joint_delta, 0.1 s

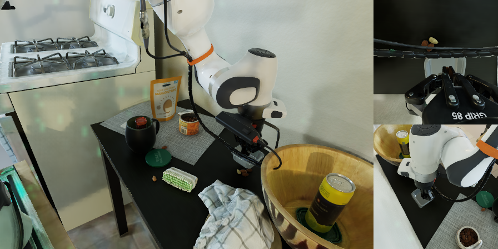R joints -11 42 -5 -103 12 152 -17, 656 -183 34, 12 1 -99, 15 99 3, 12. Camera 95 -437 502, 61 58 -54, 71 -70 5

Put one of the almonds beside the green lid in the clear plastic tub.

R507506491509498498516488
